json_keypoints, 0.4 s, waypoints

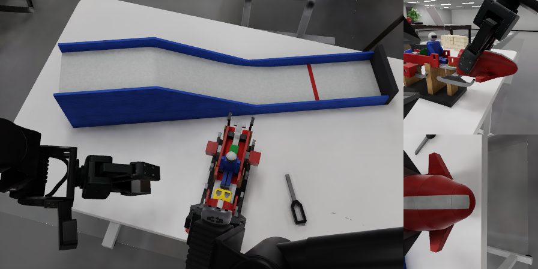R 352 45 103, 50 6 -86, -10 100 1, 59. L 366 185 131, 38 -86 -35, -17 30 -94, 61. Camera 151 7 853, 42 15 -90, 33 -94 0
{"right": {"points": [291.7, 38.2, 206.2, 356.1, 6.0, 102.5, 348.5, 84.2, 103.2]}, "left": {"points": [320.3, 288.2, 172.9, 359.0, 197.6, 93.4, 372.7, 173.0, 169.2]}}

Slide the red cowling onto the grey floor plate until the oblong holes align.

{"right": {"points": [312.6, 40.0, 206.1, 375.3, 27.9, 102.8, 371.7, 65.6, 103.1]}, "left": {"points": [319.6, 288.1, 172.3, 358.9, 197.5, 93.2, 372.2, 173.0, 168.9]}}
